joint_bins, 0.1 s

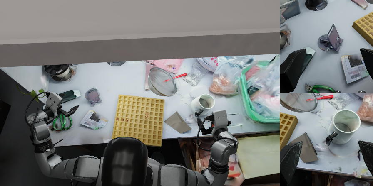R joints -3 -53 -43 -33 14 87 62, 253 -299 179, 74 23 -63, 29 -96 0, 82. L joints 2 58 41 -9 -18 47 -72, 268 304 164, 72 -45 -53, -54 -84 0, 82. Camera -9 -23 1015, 38 3 -92, 10 -99 1

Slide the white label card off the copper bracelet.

103 125 150 155 126 122 120 255 86 135 88 169 138 111 118 255
